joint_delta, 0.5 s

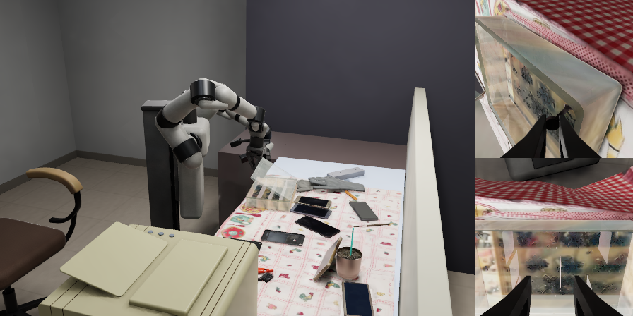R joints -128 40 -107 -114 18 -27 -59, 300 -21 143, -8 1 -100, 22 98 -1, 30. L joints -48 77 -61 -122 -54 -52 0, 338 82 58, -7 -80 -60, 6 59 -80, 9. Torso joints 520. Base. Camera 269 -1808 829, -2 94 -34, 100 2 0

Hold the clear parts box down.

R576498551626611387367485 L498503495498502503485491 B500500500
